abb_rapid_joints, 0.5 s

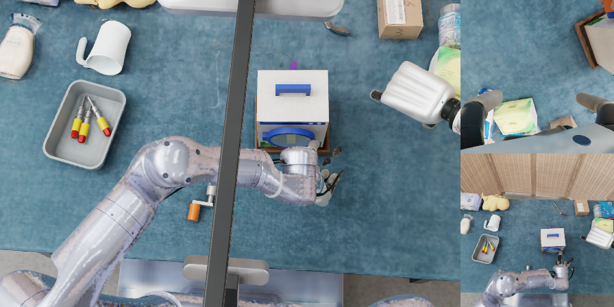R joints 20 -59 60 -77 -9 -44 -123, 425 -293 239, 11 -12 -99, 43 90 -6, 84, tips 0 83 131, -9 156 140, -17 88 82, -34 80 76, -54 84 76. L joints -115 -111 -34 -51 -93 51 -61, 378 -148 105, 95 -11 -30, -30 -3 -95, 30, tips -9 98 123, 7 124 147, 12 80 78, 30 77 73, 48 81 67. Camera 2 -10 1221, 30 3 -95, 9 -100 0
T_ROB_R: MoveAbsJ [19.7,-59.0,59.8,-76.5,-8.5,-43.9,-122.7], vmax, fine, tool0;
T_ROB_R: g_MoveTo 84.4;
T_ROB_R: Set_thumb [0.3,82.6,131.4];
T_ROB_R: Set_index [-9.5,156.1,140.5];
T_ROB_R: Set_middle [-16.5,87.8,82.0];
T_ROB_R: Set_ring [-33.8,79.6,75.5];
T_ROB_R: Set_little [-53.7,84.2,75.6];
T_ROB_L: MoveAbsJ [-115.2,-110.5,-33.6,-50.8,-93.4,50.9,-60.9], vmax, fine, tool0;
T_ROB_L: g_MoveTo 30.1;
T_ROB_L: Set_thumb [-9.2,98.0,123.5];
T_ROB_L: Set_index [7.3,123.5,146.6];
T_ROB_L: Set_middle [12.3,80.3,77.7];
T_ROB_L: Set_ring [30.5,76.8,72.7];
T_ROB_L: Set_little [47.7,81.3,66.7];

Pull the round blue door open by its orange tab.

T_ROB_R: g_MoveTo 91.4;
T_ROB_R: Set_thumb [0.3,82.9,131.2];
T_ROB_R: Set_index [-9.5,155.7,140.5];
T_ROB_L: MoveAbsJ [-105.6,-101.4,-27.7,-74.9,-85.3,43.5,-53.0], vmax, fine, tool0;
T_ROB_L: g_MoveTo 0.0;
T_ROB_L: Set_thumb [-9.2,97.9,123.6];
T_ROB_L: Set_middle [12.3,80.4,77.6];
